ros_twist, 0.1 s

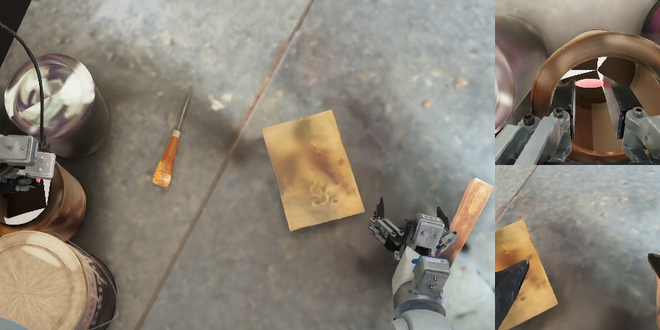R 427 -208 238, 81 12 -57, 14 -99 -1, 101. L 264 452 223, 7 -6 -100, -96 -26 -5, 24. Camera 136 3 1329, 24 8 -97, 31 -95 0

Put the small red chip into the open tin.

right_twist: {linear: {x: 0.000, y: 0.000, z: 0.000}, angular: {x: 0.00, y: 0.00, z: 0.00}}
right_gripper: {position: 0.101}
left_twist: {linear: {x: -0.022, y: 0.041, z: -0.006}, angular: {x: 0.00, y: 0.05, z: -0.08}}
left_gripper: {position: 0.020}
